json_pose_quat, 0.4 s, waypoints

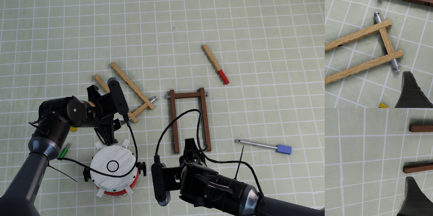R 214 -36 151, 36 -5 -93, 93 10 35, 20. L 351 135 142, 27 -41 -87, -94 -32 -14, 33. Camera -5 42 1074, 37 -2 -93, -4 -100 0
{"right": {"position": [0.214, -0.036, 0.151], "rotation": [0.153, 0.664, 0.725, 0.105], "gripper": 0.020}, "left": {"position": [0.351, 0.135, 0.142], "rotation": [0.086, 0.776, -0.577, 0.240], "gripper": 0.033}}

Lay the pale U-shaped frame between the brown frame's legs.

{"right": {"position": [0.215, -0.037, 0.148], "rotation": [0.152, 0.663, 0.725, 0.103], "gripper": 0.019}, "left": {"position": [0.410, 0.099, 0.068], "rotation": [0.109, 0.861, -0.434, 0.243], "gripper": 0.028}}
